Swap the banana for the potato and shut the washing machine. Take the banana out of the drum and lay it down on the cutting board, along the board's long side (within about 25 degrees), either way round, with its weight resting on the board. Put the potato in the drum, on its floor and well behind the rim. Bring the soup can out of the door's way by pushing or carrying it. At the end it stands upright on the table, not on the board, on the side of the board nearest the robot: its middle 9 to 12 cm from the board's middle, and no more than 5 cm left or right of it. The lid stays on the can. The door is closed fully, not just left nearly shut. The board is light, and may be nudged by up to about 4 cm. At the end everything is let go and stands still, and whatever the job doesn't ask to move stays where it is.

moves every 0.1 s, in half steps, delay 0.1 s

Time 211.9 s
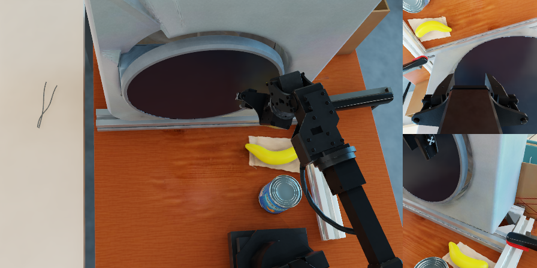C570 R544641311495593537599510489048

R505510470493502496500
R508508479493502496500
R509508483492502497500
R509508483493502496500
R508508482493502496500
R508508482493502496500
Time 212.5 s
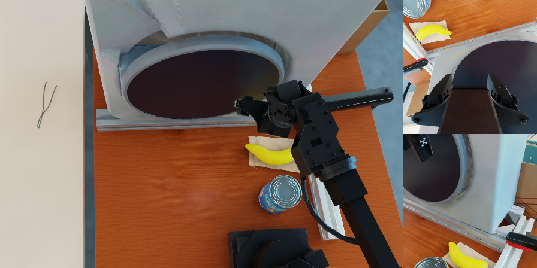C570 R543641307495593537599510490056

R506506489
R502504493
R502502496
hold
hold
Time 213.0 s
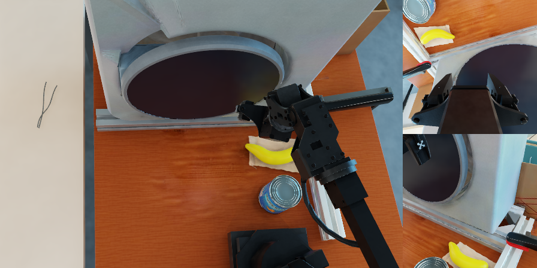C570 R544642306496594535599508489056

hold
hold
hold
hold
hold
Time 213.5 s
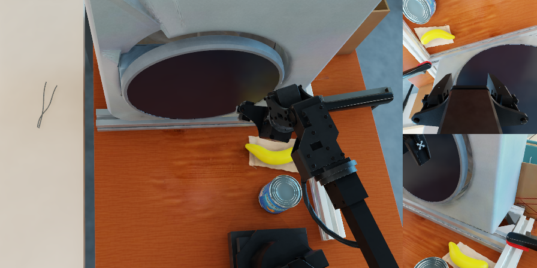C570 R544642306496594535599508489056

hold
hold
hold
hold
hold
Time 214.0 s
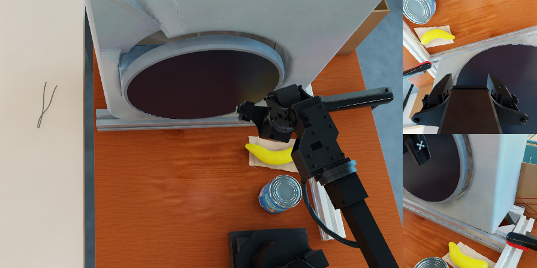C570 R544642306496594535599508489056

hold
hold
hold
hold
hold
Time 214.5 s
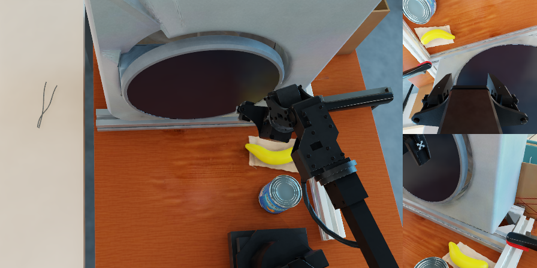C570 R544642306497594535599508489056

done
